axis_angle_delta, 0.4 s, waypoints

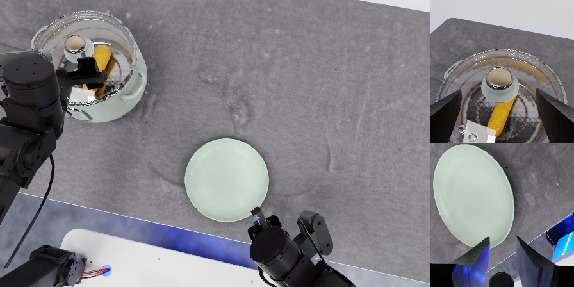R 167 -83 118, 38 32 -87, -67 -56 -50, 25. L 391 342 255, 82 31 -48, 34 -94 -3, 72. Camera 141 3 806, 26 5 -96, 20 -98 0

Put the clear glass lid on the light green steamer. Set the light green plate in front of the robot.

done
